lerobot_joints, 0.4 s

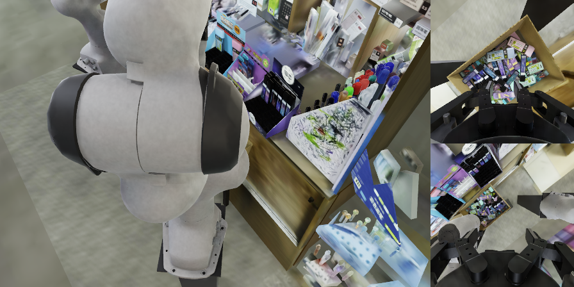R joints -1 -40 0 -134 0 92 44, 184 -103 428, -1 -3 -100, -54 -84 3, 85. L joints -11 13 8 -157 -25 165 127, 193 62 3, -10 1 -100, 47 88 -4, 38. Camera -125 -739 925, 27 52 -81, 88 -47 0
{"right_j1.pos": -1.0, "right_j2.pos": -40.1, "right_j3.pos": 0.1, "right_j4.pos": -134.0, "right_j5.pos": -0.5, "right_j6.pos": 92.2, "right_j7.pos": 44.3, "right_grip.pos": 100, "left_j1.pos": -11.1, "left_j2.pos": 12.6, "left_j3.pos": 8.1, "left_j4.pos": -156.6, "left_j5.pos": -25.3, "left_j6.pos": 164.8, "left_j7.pos": 126.6, "left_grip.pos": 45}

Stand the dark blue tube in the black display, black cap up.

{"right_j1.pos": -1.0, "right_j2.pos": -40.1, "right_j3.pos": 0.1, "right_j4.pos": -133.9, "right_j5.pos": -0.5, "right_j6.pos": 92.2, "right_j7.pos": 44.2, "right_grip.pos": 100, "left_j1.pos": 2.5, "left_j2.pos": 27.7, "left_j3.pos": -4.2, "left_j4.pos": -153.5, "left_j5.pos": -34.9, "left_j6.pos": 177.8, "left_j7.pos": 138.9, "left_grip.pos": 45}
